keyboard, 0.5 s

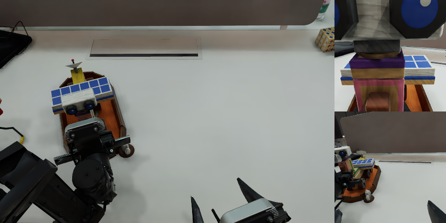R 79 498 204, -36 0 93, 93 -1 36, 87. L -199 585 417, -33 -4 94, 95 0 33, 31. Camera 698, -1 79 61, 100 2 0

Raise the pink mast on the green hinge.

L> a1 f1 z23
